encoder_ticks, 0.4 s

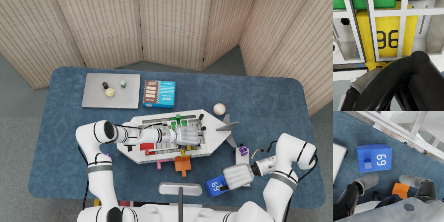R joints 62 -71 -45 -69 -137 107 -17, 160 -202 200, -12 23 -97, -42 87 26, 33, tips 3 96 124, -8 127 146, -14 80 85, -30 80 74, -46 82 67. L joints -84 -82 7 -83 98 43 -8, 323 -50 151, -33 -13 -94, 15 -99 9, 18, tips 7 99 118, 27 115 142, 22 86 74, 40 82 70, 57 84 61. Camera -16 50 1337, 40 0 -92, 3 -100 1
2756,1243,1535,1266,491,3267,1856,33,3,96,124,-8,127,146,-14,80,85,-30,80,74,-46,82,67,1087,1114,2128,1108,3168,2541,1962,18,7,99,118,27,115,142,22,86,74,40,82,70,57,84,61

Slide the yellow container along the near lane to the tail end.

2756,1243,1535,1266,491,3267,1856,40,3,97,123,-8,127,146,-14,80,85,-30,80,74,-46,82,67,1034,1063,2092,1157,3128,2493,1949,0,7,98,118,27,115,142,22,86,74,40,82,70,57,84,62
